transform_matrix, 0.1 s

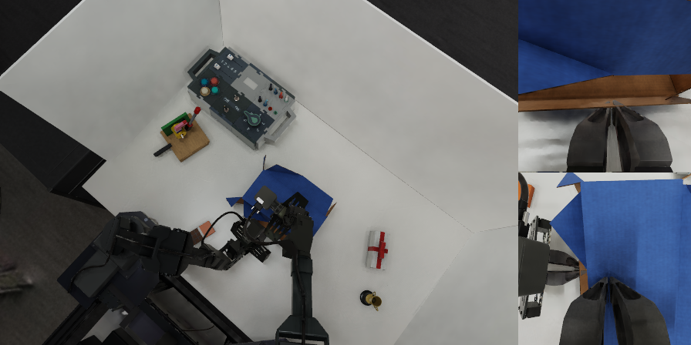R 340 -9 153, 2 32 -95, 100 0 2, 0. L 290 -12 33, 78 -18 -60, -10 -98 17, 0. Camera 205 -39 1269, 17 13 -98, 64 -77 1
right matrix: -0.012 1.000 0.021 0.340 0.947 0.004 0.322 -0.009 0.322 0.024 -0.946 0.153; gripper: 0.000
left matrix: 0.619 -0.098 0.779 0.290 0.077 -0.980 -0.184 -0.012 0.782 0.173 -0.599 0.033; gripper: 0.000

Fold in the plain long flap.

right matrix: -0.012 1.000 0.005 0.339 0.953 0.010 0.304 -0.011 0.304 0.008 -0.953 0.142
left matrix: 0.601 -0.086 0.795 0.305 0.116 -0.974 -0.193 -0.017 0.791 0.208 -0.576 0.047
